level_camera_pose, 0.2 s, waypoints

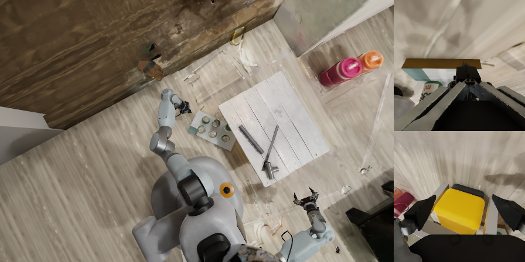R 678 1299 -323, 8 84 54, -80 37 -47, 92. L -46 1458 204, 46 86 -22, 43 1 91, 0. Camera 1501, 0 100 5, 100 0 0
R669825169508584554420537453092 L488865301546586478543501591000

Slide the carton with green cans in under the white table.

R669825169508584553420537453092 L488864300546586478542501591000
